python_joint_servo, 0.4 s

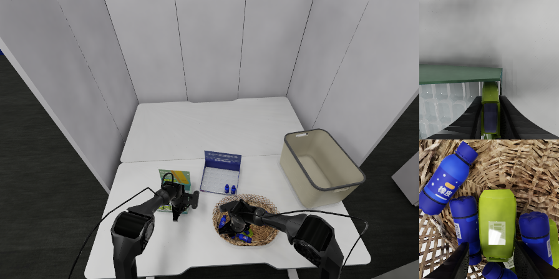R joints 45 111 -65 -6 47 34, 254 -62 57, 7 1 -100, 29 -96 1, 41. L joints -18 115 -71 1 42 79, 377 179 55, 14 -4 -99, -97 18 -15, 14. Camera -90 43 994, 70 -1 -72, -5 -100 -3
right.servo_j([0.783, 1.938, -1.127, -0.096, 0.813, 0.594])
right.gripper.move(0.041)
left.servo_j([-0.319, 2.001, -1.241, 0.017, 0.739, 1.373])
left.gripper.move(0.014)

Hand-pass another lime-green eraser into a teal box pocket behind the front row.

right.servo_j([0.780, 1.943, -1.114, -0.100, 0.794, 0.604])
right.gripper.move(0.000)
left.servo_j([-0.321, 2.002, -1.234, 0.023, 0.742, 1.366])
left.gripper.move(0.026)
